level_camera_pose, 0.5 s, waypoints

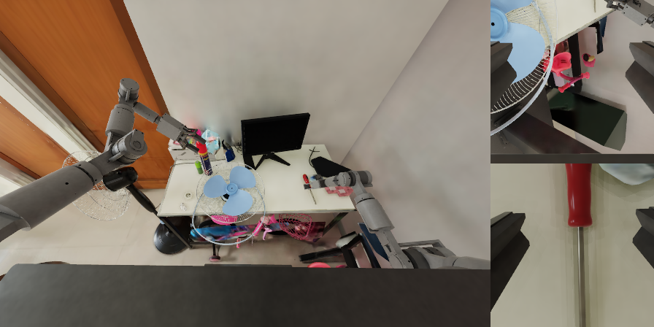R 396 862 545, 2 88 47, 99 -8 12, 65. L -221 564 582, 78 61 -16, 60 -79 -11, 68. Base. Camera 929, -1 76 64, 100 1 0
R599716386502588547599492512065 L445641396578561484560421489068 B500500500

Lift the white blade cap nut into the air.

R599714385502588547599492512065 L422685394547588497580456459068
